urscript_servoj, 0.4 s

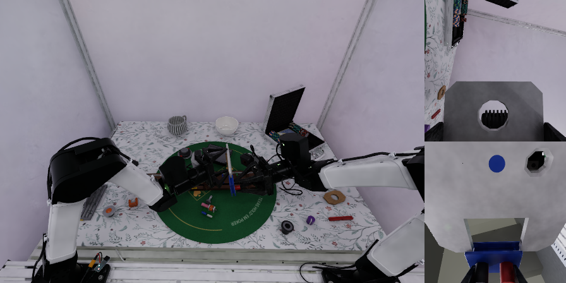R joints 36 89 41 25 -70 80, 188 -68 193, -30 95 -14, -14 -18 -97, 33. L joints -54 118 50 72 5 -104, 308 -34 166, 53 -84 8, 15 19 97, 89. Camera -167 -1 655, 76 2 -65, 2 -100 0
servoj([0.6232, 1.5566, 0.7241, 0.4436, -1.2299, 1.3958]) # right
rq_move(165) # right
servoj([-0.9350, 2.0660, 0.8752, 1.2629, 0.0828, -1.8113]) # left
rq_move(15) # left

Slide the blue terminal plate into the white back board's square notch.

servoj([0.5905, 1.5651, 0.7579, 0.3359, -1.2873, 1.3147]) # right
rq_move(195) # right
servoj([-0.9273, 2.0657, 0.8762, 1.2619, 0.0839, -1.8070]) # left
rq_move(47) # left
